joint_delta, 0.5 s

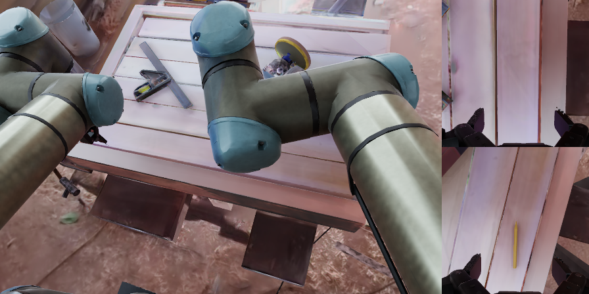R joints 115 -83 101 -108 -91 -77, 413 91 194, 0 -2 -100, -97 -23 0, 87. L joints 98 -94 118 -115 -92 -82, 407 437 156, 0 -3 -100, -100 -2 0, 87. Camera 152 -27 768, 38 26 -89, 29 -94 -16

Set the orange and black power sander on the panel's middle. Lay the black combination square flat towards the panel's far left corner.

R500499500500500500501 L468542450506500576501
